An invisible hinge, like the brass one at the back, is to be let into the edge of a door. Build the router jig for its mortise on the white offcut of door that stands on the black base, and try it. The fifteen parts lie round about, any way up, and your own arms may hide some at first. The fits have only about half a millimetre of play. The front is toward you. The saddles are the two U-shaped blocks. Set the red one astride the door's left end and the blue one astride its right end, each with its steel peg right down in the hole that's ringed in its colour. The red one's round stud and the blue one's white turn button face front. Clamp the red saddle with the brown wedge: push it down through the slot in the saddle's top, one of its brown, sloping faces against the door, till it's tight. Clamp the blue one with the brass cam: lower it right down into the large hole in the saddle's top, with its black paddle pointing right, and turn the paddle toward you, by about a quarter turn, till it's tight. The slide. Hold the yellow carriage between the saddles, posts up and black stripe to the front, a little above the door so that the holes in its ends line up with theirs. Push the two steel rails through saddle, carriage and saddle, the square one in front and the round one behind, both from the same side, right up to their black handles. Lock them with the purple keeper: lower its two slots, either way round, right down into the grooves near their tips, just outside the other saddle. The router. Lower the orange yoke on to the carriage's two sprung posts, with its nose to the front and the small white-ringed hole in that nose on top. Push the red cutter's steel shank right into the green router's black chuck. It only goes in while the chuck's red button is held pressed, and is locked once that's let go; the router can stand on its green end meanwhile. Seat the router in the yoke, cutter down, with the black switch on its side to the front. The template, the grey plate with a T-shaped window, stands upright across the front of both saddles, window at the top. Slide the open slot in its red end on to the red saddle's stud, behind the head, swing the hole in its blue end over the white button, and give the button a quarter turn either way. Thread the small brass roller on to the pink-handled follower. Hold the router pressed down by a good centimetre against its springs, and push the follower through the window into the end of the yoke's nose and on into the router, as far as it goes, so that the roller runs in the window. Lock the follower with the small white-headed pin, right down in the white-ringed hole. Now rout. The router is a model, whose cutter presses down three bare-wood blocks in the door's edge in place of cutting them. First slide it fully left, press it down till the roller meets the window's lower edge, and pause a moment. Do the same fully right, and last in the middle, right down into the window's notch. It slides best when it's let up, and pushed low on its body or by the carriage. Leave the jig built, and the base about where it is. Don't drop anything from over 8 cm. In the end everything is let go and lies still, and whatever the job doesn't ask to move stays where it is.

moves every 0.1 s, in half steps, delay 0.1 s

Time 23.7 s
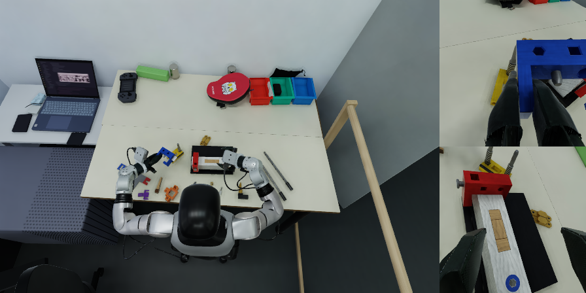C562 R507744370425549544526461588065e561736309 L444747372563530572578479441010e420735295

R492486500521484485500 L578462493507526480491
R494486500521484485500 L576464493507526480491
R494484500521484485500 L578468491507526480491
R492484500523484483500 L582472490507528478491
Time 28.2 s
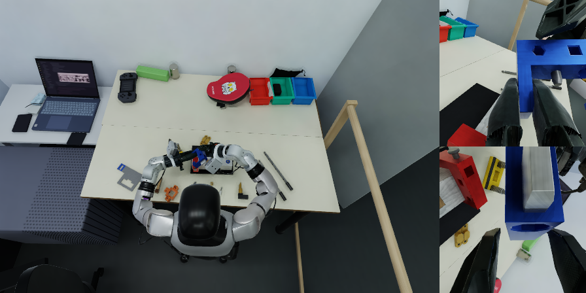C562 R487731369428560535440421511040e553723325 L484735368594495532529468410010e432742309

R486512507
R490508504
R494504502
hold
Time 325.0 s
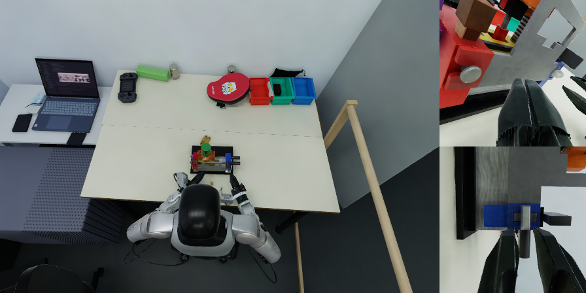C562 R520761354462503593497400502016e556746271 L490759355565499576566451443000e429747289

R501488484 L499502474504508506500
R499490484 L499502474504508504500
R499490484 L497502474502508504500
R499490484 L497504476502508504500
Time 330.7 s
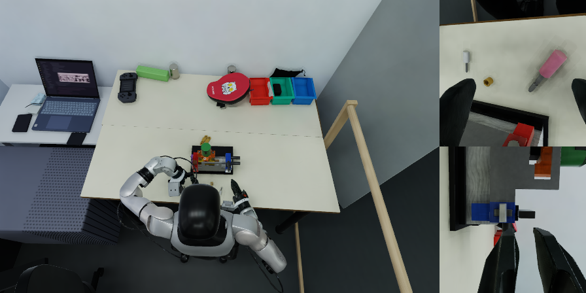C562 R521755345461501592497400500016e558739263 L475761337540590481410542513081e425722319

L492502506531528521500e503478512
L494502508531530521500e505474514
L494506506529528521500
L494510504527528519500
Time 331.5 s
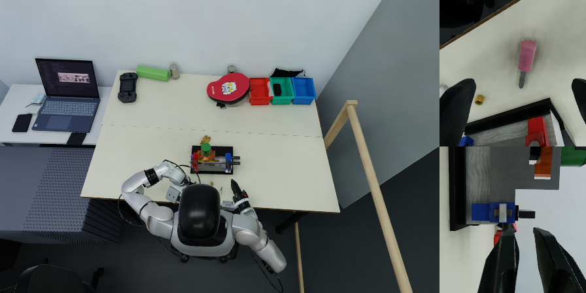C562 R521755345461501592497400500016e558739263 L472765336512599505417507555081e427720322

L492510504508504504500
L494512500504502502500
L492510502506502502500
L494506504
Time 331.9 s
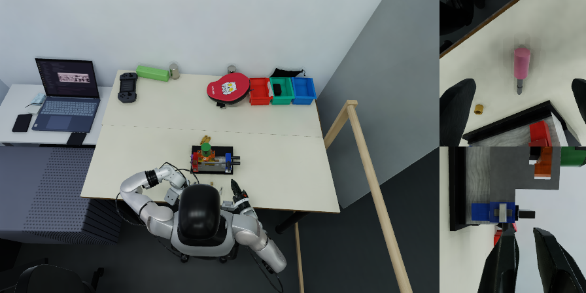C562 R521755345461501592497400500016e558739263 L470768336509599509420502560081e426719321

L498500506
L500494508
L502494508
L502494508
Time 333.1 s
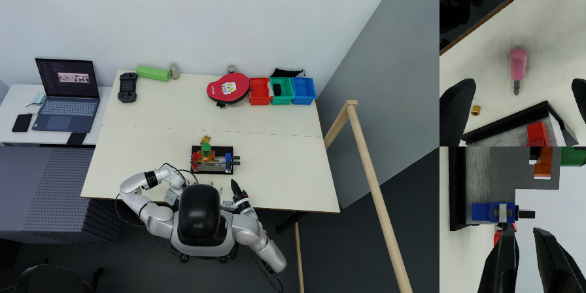C562 R521755345461501592497400500016e558739263 L469768336508599511420500560081e426719321

L502530500500502502460
L500538502500502502464
L496534504500500504482
L498528504502500502493
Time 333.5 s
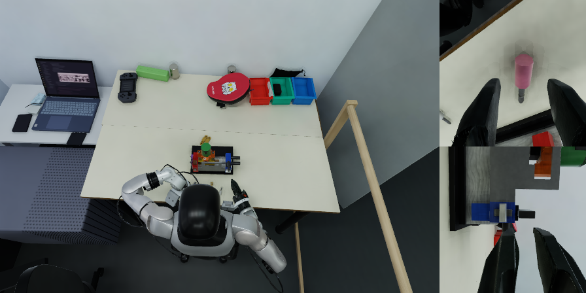C562 R521755345461501592497400500016e558739263 L470773336509599510420501560036e426722321

L496520502
L496518500
L498516502
L500518502500502502500
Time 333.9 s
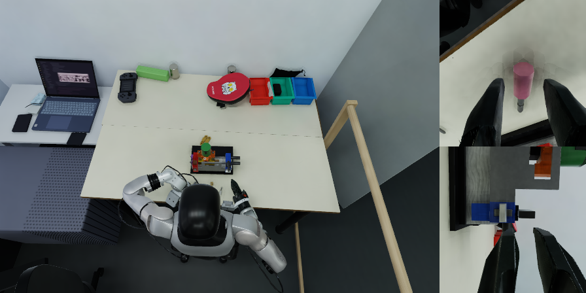C562 R521755345461501592497400500016e558739263 L470776336509599510420501560032e427724320

L500518504
L498514502
L496510498
L496506498
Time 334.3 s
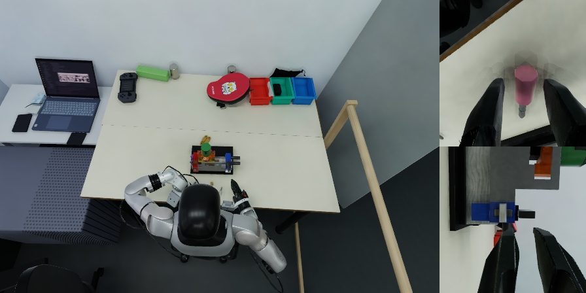C562 R521755345461501592497400500016e558739263 L471778337509599510421501561032e428726320

L496506498
L496504498
L496504498
L498504498
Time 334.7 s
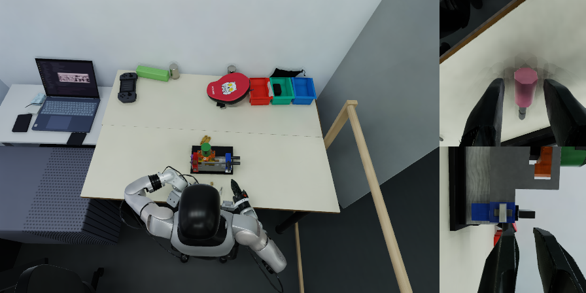C562 R521755345461501592497400500016e558739263 L471779337509599510421501561032e428726320

hold
hold
hold
hold
L500500500500500500468
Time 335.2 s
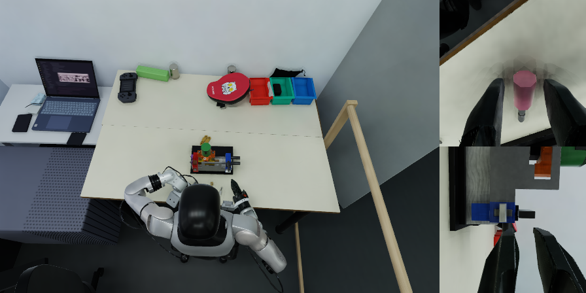C562 R521755345461501592497400500016e558739263 L470779337508599510421500561032e428726320

L500500500500500500468
L500500500500500500482
L500500500500500500484
L500500500500500500484
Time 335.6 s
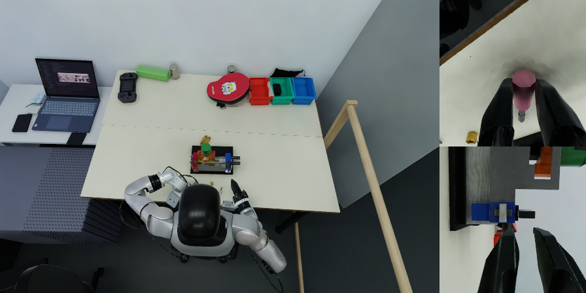C562 R521755345461501592497400500016e558739263 L470779337508599510421500561017e428726320

L500500500500500500484
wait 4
R494506502484498507539 L504482500500500496490
R488512503471496513539 L506464500502502492490
R484514503461494522525 L518450497505506476490
R482514503459492524506 L528446497508508464490
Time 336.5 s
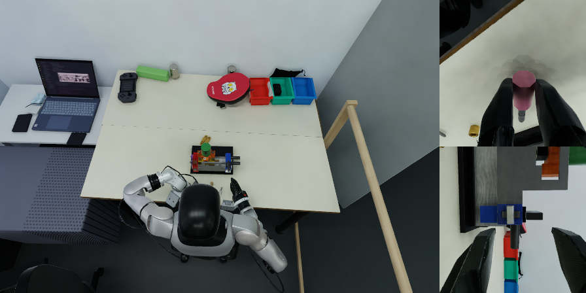C562 R520756346460510591500401511051e559739263 L471776336511599510421502562017e426725319

R482514503457492524500 L536442500510510458490
R482514503457492524500 L540436508514510455490
R480514501457492526500 L542432508514508455490
R482516501459494524500 L544430508516508455490
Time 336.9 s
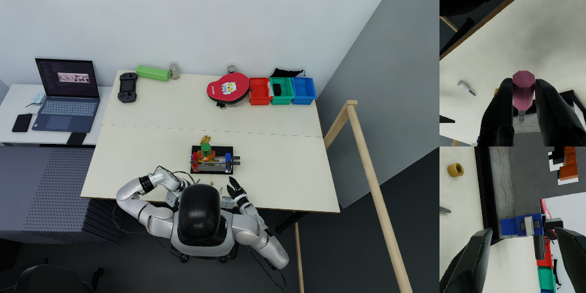C562 R517759346453527584512408536054e561739266 L476767335535593513427518566017e422723315

R484516503457494524500 L546430510518508455490
R484516503457494524500 L549430512518506455490
R484514503457494524500 L547436514518504455490
R484514501457494524500 L547440516520502455490
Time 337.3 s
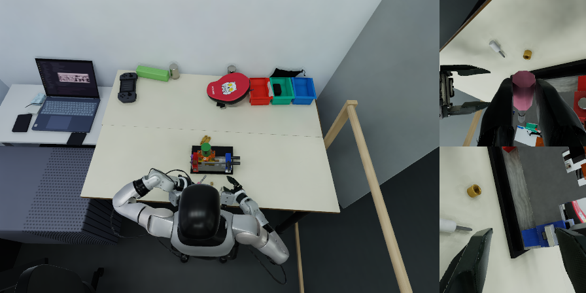C562 R514762347445540574522422559054e562740271 L484757336559579517437531572017e420724311

R484514503457494524500 L547448516520502457490
R486516503457494524500 L545450518522502457490
R488518503457496524500 L541460518522500457490
R488518503457496522500 L535470518524498459490
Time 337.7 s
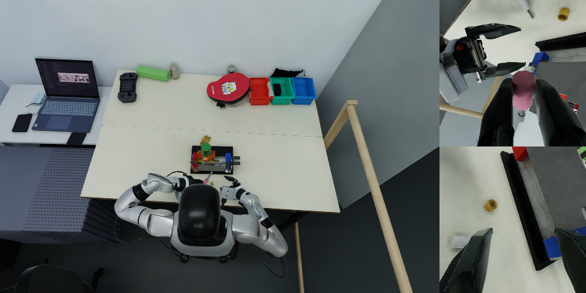C562 R511765347436549560528443577054e562742276 L493749337578559522449540576017e420729307

R492512502471498515500 L521478517519498473490
R492512504471498515500 L517482517521496475490
R490510504469498517500 L519486515521496471490e518542465
R492506506475498515500 L515490513517496475490e517536469
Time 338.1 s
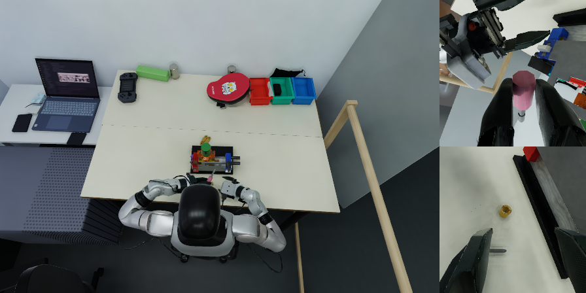C562 R509768347430553547531462587054e561744281 L498747338587540527456542579017e423736302

R494508504473498515500 L505492512514498489490
R492508504471496515500 L500494506506500498490
R492506506473498515500
R492508504473498515500
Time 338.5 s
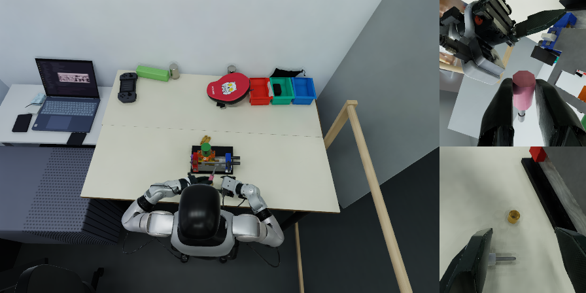C562 R507770347424554537531480593054e560745286 L499746340590532531458540582017e424740299

R490508504471498517500
R492506506473498515500
R496502504482498511500 Le492490502
R498500504492500506500 Le492490502
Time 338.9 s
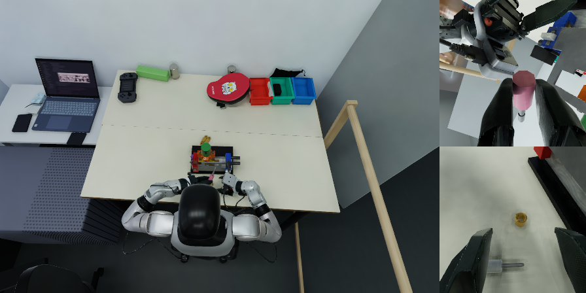C562 R505772347419553527530498595054e559746289 L499746340590532531458539582017e424740299

R498496506
R498494506
R498494506
R498492506
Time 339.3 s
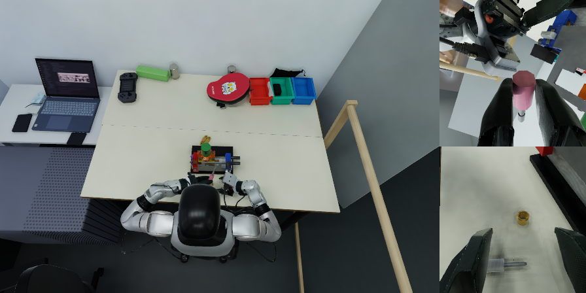C562 R505773347419552526531501595054e558746290 L499746340590532531458539582017e424739299

R498494506
R500496504
R500498504
hold
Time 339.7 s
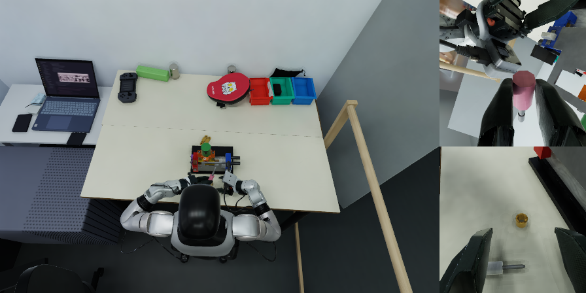C562 R505772348418552526531501595054e558746290 L499746340590532531458540582017e423739299

hold
hold
hold
R490512502500498500475
R480524507500496500475
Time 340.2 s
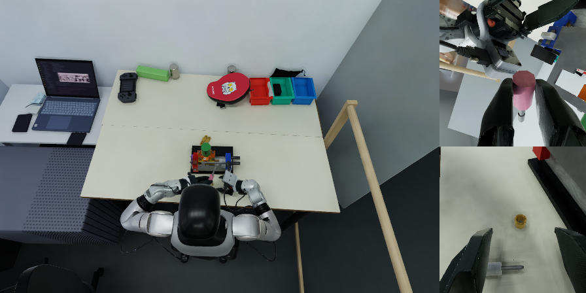C562 R505772348418551526531501595054e558746291 L499746340590532531458539582017e423739299

R478530507500496498485
R482532505
R486526503502496496500
R490520502
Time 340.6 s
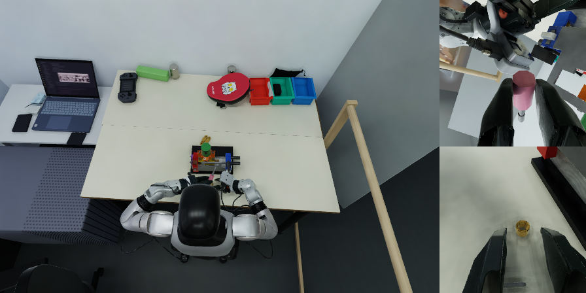C562 R501775349417550524529502596029e556748293 L499746340590532531458539582017e423739299

R492516502
R492516502
R490516502
R490516502
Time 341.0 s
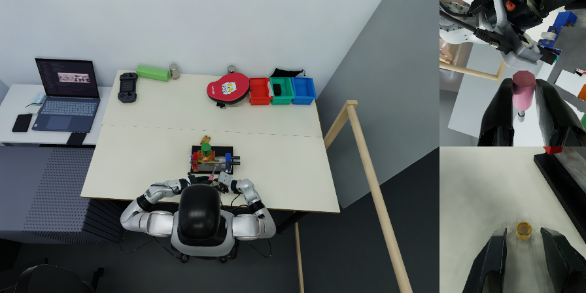C562 R499778350417550523528501596029e554748294 L499746340590532531458539582017e423739299

R492514500502498498500
R496510500
R498506500
hold
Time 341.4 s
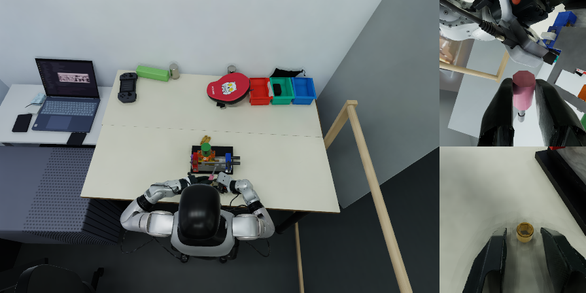C562 R498779350417550523527501596029e553749294 L499746340590532531458539582017e423739299

hold
hold
hold
R500502500500498498472
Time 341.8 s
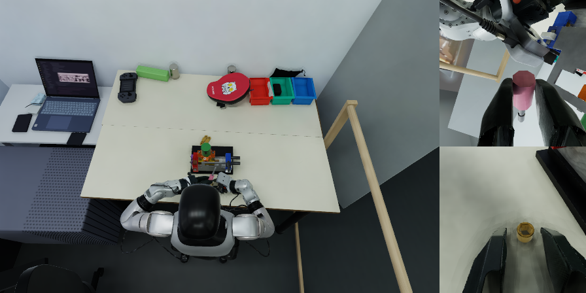C562 R498780350417551523527501596029e553749294 L499746340590532531458539582017e423739299

R500500500500498498472
R500500500500500500486
R500502498498500500487
R502502498498500500488
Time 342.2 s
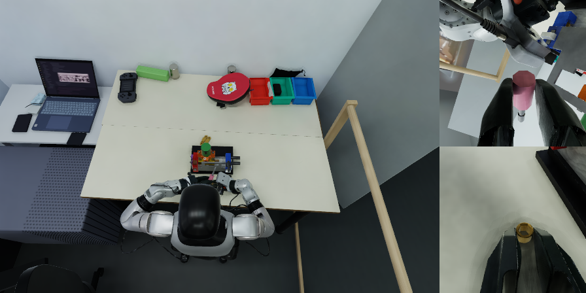C562 R498780350417551523526500596014e553749295 L499746340590532531458539582017e423739299

R500500498498500500488
R500500500
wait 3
R502482500496500500490
R504464500494500502490
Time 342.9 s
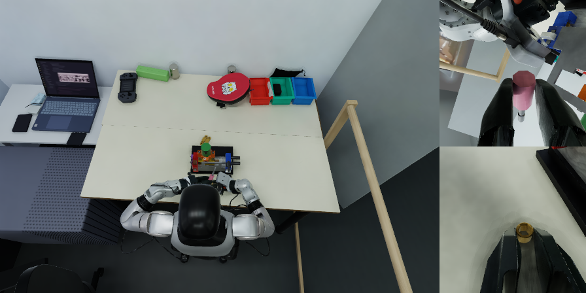C562 R498780350417551522526500596014e553749295 L499746340590532531458539582017e423739299

R515438485482498511490
R527424471471498519490
R538408462463498524490
R542398458461498526490
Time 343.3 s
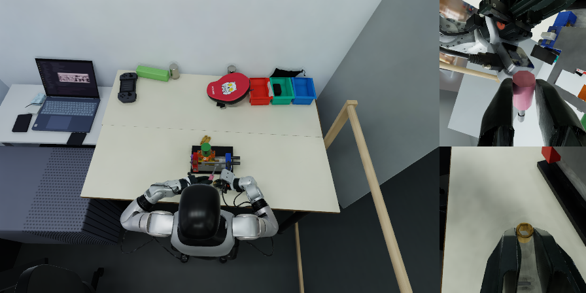C562 R502771347415550516526514596014e557746295 L499746340590532531458539582017e423739299

R539384472463496526490
R531376487463494528490
R515374511465494530490
R505378526463494530490
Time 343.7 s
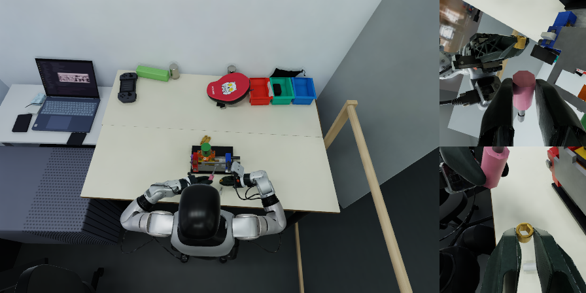C562 R508752344409540503520537591014e563739300 L499746340590532531458539582017e423739299

R492390540461494530490
R486402549461492530490
R484442535469494523490
R487476519479498515490
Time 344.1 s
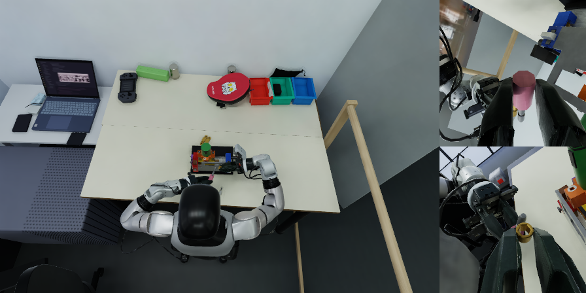C562 R506733351403525492508556583014e561732313 L499746340590532531458539582017e423739299

R488492507488498509490
R484488507494498508490e496490510
R488490507496498506490
R494490504
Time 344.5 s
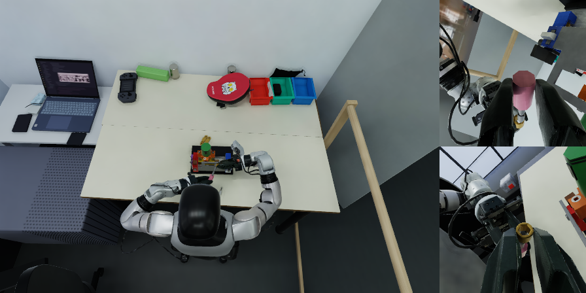C562 R504732352403520489504563578014e559731317 L499746340590532531458539582017e423739299

R498490506
R500490506
R500490506
R500490504
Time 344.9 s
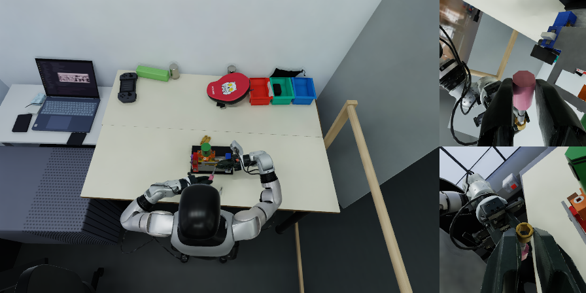C562 R503732352403519488503564577014e559730317 L499746340590532531458539582017e423739299

R502492504
R502494502
R502496502
hold
